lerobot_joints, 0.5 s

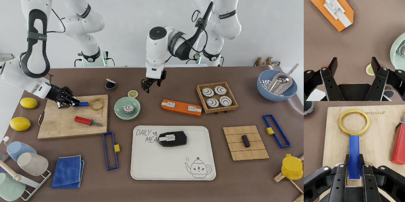R joints 11 3 -31 -136 44 115 -138, 443 -415 49, -4 64 -77, 100 4 -1, 20. L joints -59 6 8 -120 -3 129 -81, 387 -10 90, -1 -5 -100, 58 -81 3, 74. Camera 1044 -44 891, -58 3 -81, 3 100 1
{"right_j1.pos": 11.2, "right_j2.pos": 3.2, "right_j3.pos": -30.9, "right_j4.pos": -136.4, "right_j5.pos": 43.6, "right_j6.pos": 115.0, "right_j7.pos": -137.9, "right_grip.pos": 23, "left_j1.pos": -59.2, "left_j2.pos": 6.3, "left_j3.pos": 8.1, "left_j4.pos": -120.2, "left_j5.pos": -3.0, "left_j6.pos": 128.8, "left_j7.pos": -81.1, "left_grip.pos": 84}

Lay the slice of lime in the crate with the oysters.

{"right_j1.pos": 11.1, "right_j2.pos": 4.9, "right_j3.pos": -31.0, "right_j4.pos": -135.6, "right_j5.pos": 46.2, "right_j6.pos": 115.0, "right_j7.pos": -140.0, "right_grip.pos": 0, "left_j1.pos": -60.9, "left_j2.pos": 12.6, "left_j3.pos": 7.3, "left_j4.pos": -112.8, "left_j5.pos": -1.3, "left_j6.pos": 125.6, "left_j7.pos": -84.7, "left_grip.pos": 84}
